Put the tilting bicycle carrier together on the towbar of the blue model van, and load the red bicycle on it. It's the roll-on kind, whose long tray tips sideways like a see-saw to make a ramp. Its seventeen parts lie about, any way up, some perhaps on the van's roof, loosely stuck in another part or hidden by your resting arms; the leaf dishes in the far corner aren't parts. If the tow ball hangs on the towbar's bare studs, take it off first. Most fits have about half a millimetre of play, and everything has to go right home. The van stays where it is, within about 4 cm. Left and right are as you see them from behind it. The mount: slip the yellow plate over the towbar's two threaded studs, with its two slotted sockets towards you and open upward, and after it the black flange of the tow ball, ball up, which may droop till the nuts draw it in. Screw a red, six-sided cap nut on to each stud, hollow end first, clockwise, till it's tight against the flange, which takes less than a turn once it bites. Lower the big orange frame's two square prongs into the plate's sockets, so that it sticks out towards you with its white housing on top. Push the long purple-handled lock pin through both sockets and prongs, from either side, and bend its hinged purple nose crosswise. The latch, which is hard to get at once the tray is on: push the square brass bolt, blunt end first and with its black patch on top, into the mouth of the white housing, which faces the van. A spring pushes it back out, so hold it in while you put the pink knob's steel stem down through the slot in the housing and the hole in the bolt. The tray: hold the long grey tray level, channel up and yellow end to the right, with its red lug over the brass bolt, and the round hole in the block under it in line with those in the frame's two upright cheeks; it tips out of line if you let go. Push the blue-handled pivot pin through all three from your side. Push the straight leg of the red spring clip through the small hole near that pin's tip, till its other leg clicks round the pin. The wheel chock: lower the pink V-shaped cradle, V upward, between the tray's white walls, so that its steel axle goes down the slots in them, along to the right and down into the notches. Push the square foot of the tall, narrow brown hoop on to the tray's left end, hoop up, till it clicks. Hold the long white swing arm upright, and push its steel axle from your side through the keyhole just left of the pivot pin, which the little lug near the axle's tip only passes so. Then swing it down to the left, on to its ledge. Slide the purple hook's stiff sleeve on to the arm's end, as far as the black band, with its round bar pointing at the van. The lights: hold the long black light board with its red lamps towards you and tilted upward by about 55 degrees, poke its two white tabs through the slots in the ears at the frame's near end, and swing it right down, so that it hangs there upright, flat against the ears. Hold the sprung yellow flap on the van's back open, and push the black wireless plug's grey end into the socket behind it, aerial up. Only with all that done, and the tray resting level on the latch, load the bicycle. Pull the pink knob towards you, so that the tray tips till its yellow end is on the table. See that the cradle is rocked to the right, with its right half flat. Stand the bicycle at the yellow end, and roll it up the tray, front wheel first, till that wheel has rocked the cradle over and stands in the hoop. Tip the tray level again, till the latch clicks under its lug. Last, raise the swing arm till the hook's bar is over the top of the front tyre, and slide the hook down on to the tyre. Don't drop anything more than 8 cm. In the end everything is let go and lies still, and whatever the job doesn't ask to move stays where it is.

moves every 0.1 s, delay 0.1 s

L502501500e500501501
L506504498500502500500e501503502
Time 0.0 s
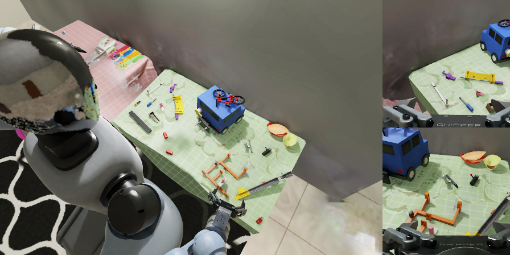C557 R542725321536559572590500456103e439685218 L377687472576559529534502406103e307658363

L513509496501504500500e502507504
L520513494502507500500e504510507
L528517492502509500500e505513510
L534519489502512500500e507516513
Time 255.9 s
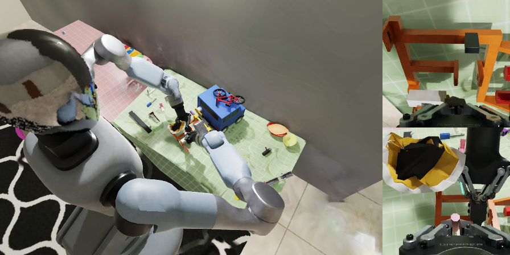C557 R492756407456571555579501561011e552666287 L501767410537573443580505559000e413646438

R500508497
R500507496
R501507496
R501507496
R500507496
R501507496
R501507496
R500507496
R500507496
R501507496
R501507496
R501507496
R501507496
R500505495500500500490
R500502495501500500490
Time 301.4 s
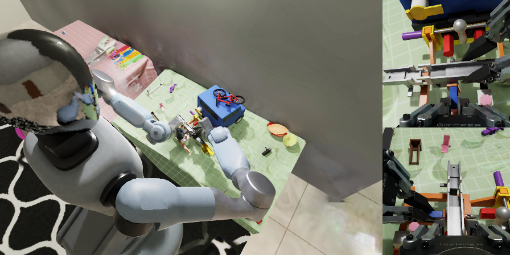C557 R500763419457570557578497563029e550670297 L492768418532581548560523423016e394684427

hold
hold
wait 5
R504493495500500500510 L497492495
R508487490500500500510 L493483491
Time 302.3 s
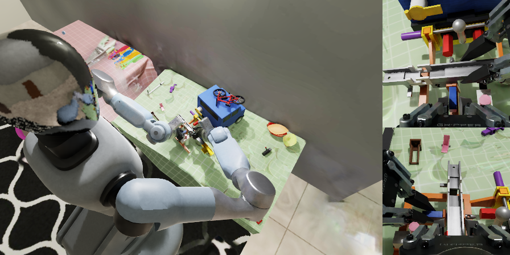C557 R500763418457570557578498563032e550669296 L491767417531582549559523423015e394684427

R510484488500500500507 L494479487
R508483489 L494478487
R510484482501504501500 L491482496
R513486474503509501500 L488486506e489483510
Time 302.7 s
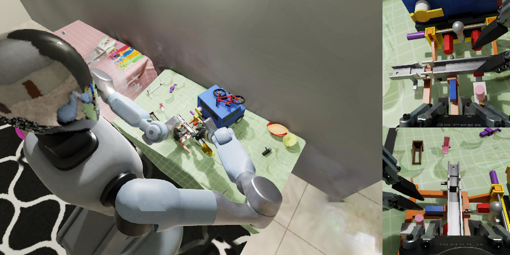C557 R505756413458570558580497560038e552665288 L488760413531582548559523423015e392681429

R511489468503511500500 L485488512e487479511
R502492479502506501500 L492491507
R502494480502505501500 L492497508
R510497473503509501500 L489501510
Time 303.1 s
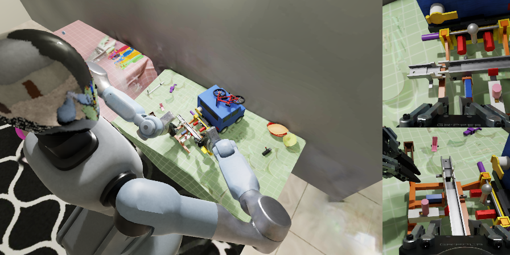C557 R510753403466567566586495550038e552662273 L483757417532582548559523423015e387676431

R512500465502511501500 L486502516
R504499477501506501500 L492501509
R503499478502506501500 L497499504e500491504
R510500472503509501500 Le504492504
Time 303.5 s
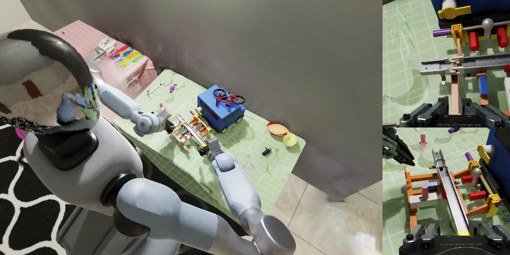C557 R514752392475565572592494538038e551660260 L479758421531582548559523423015e383673432

R512504464501510501500 L501498500
R505502477501507501500 L501500498
R505502477502507501500 L501500498
R510502471502509500500
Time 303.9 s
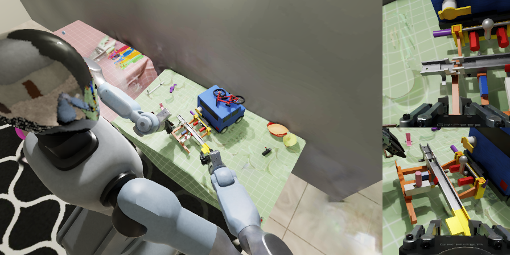C557 R519753382484562577596494526038e547656249 L479758421531582549559523423015e384672433

R512506464501510500500 Le505494503
R505502478502506501500 Le506492504
R506504477501507501500
R511503471502509500500
